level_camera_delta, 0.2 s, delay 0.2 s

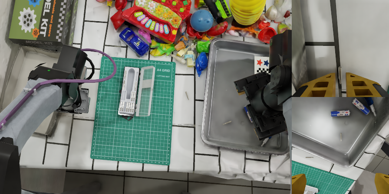R 238 669 118, -1 100 -1, 34 -1 -94, 78. L -201 831 162, -8 100 2, 99 8 -9, 8. Camera 849, 0 98 22, 100 0 0

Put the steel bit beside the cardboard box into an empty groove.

R500500500500500500501 L500505498498500501499
